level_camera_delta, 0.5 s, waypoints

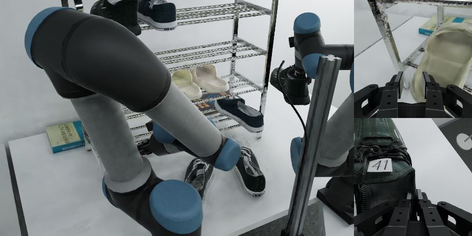R 469 513 1195, 29 83 47, 96 -26 -14, 5. L -145 653 944, -81 47 35, 46 14 88, 27. Camera 787, 0 49 87, 100 0 0

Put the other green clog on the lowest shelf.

R500500500500500500495 L529479491501500500501
